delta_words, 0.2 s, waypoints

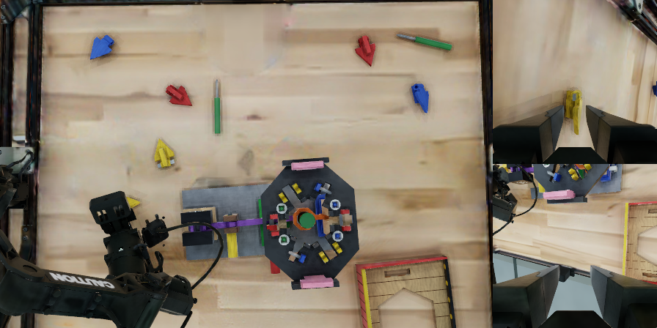R 150 596 -218, -41 91 5, 91 41 4, 33. L -260 843 -46, -31 76 57, -13 -63 77, 26. Camera 870, -3 100 5, 100 3 0

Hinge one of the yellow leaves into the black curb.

R right 0 tipaway 0 open 1 L up 1 tipaway 1 close 26
